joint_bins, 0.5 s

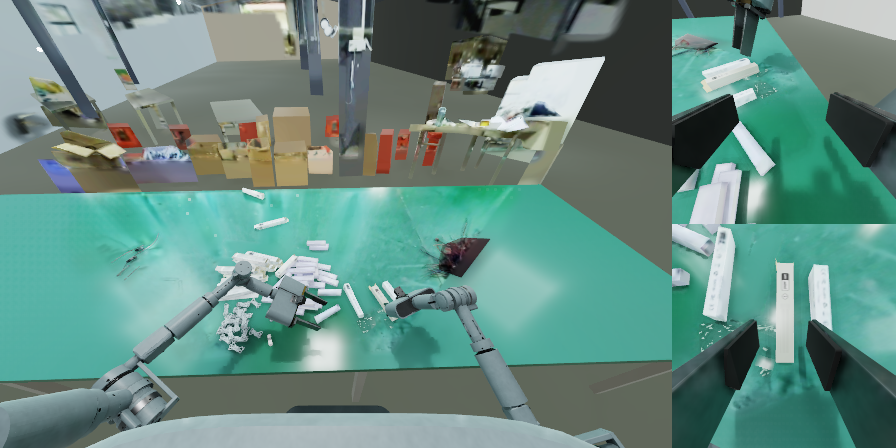R joints 116 -79 -105 -87 21 74 -11, 512 -216 85, 46 21 -87, 43 -90 1, 48. L joints -115 -83 123 -71 -79 73 88, 453 65 117, -18 -87 -46, -98 21 0, 87. Base. Camera 71 1 880, 76 0 -65, 0 -100 -1

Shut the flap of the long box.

done
